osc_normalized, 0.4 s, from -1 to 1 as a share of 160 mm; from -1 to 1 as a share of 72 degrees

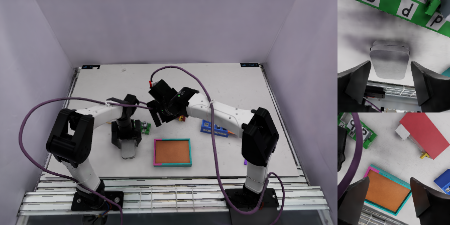R 299 29 152, 49 26 -83, 48 -88 0, 74. L 241 205 26, 1 8 -100, 14 -99 -7, 76. Camera -172 7 881, 56 1 -83, -2 -100 -2

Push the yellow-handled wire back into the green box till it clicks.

[0.000, 0.000, 0.000, 0.000, 0.000, 0.000, -0.75, -0.013, 0.003, 0.002, 0.005, 0.006, -0.002, -0.80]
